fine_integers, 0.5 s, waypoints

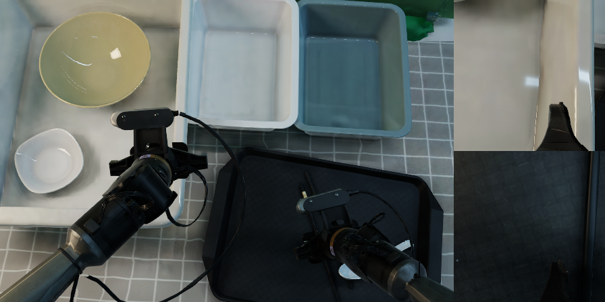R 253 -127 27, 28 11 -95, 37 -93 0, 54. L 330 162 206, 57 4 -82, 14 -99 5, 33. Camera 14 36 1015, 37 3 -93, 8 -100 0
25261,-12684,2698,-29989,-5688,-4636,5447,32951,16170,20558,29868,2304,9399,3286

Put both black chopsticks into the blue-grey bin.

25494,-12971,959,-29978,-5344,-5021,5350,32913,16170,20532,29931,2315,9348,3442
